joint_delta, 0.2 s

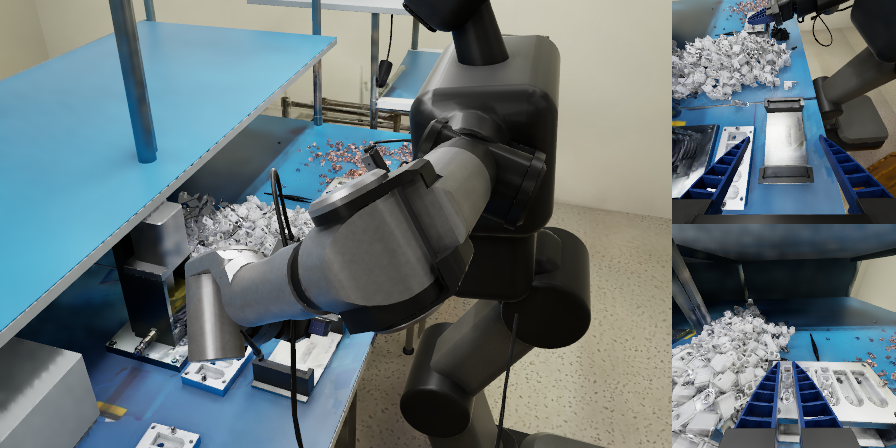R joints -12 -60 81 -131 68 83 16, 320 -209 75, 98 -1 -21, -1 -100 -1, 17. L joints -21 104 -47 -111 -29 -54 23, 238 240 111, -5 -74 -67, -100 7 0, 102. Camera -49 917 755, 26 -81 -54, -95 -30 0

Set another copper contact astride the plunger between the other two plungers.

R501496501493500503497501 L500500500500500500500501
